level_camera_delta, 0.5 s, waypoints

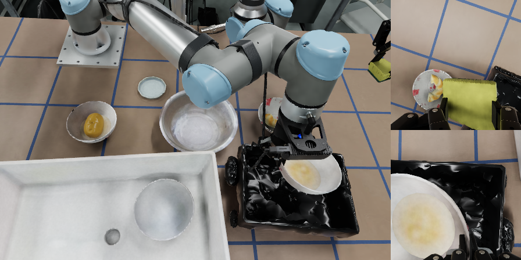R 247 568 247, 10 98 -18, -99 10 0, 7. L 484 431 439, 0 100 0, 36 0 -93, 47. Camera 798, 5 86 50, 100 -6 0

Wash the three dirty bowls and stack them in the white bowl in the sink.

R506479479458474527493 L500500500500500500460
